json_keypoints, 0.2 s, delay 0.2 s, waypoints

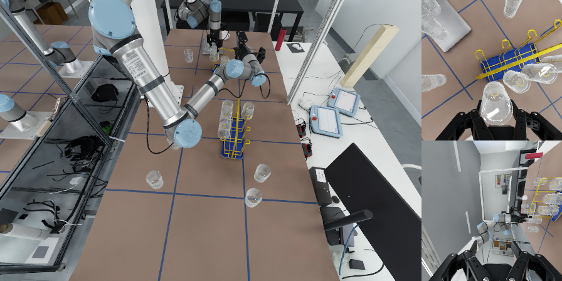R 503 -93 511, -31 94 13, -4 13 -99, 88. L 374 318 231, 0 0 -100, 81 -59 0, 71. Camera 403 -1122 1004, -2 57 -82, 100 5 1
{"right": {"points": [540.5, -206.4, 495.4, 504.9, -100.4, 564.7, 501.1, -86.6, 457.9]}, "left": {"points": [374.3, 318.0, 350.6, 410.9, 291.6, 230.6, 337.9, 345.1, 230.6]}}

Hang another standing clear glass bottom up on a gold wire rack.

{"right": {"points": [540.5, -207.1, 495.8, 505.6, -100.7, 564.8, 501.5, -87.3, 457.9]}, "left": {"points": [374.7, 318.4, 315.6, 398.8, 300.4, 195.6, 350.1, 336.3, 195.6]}}
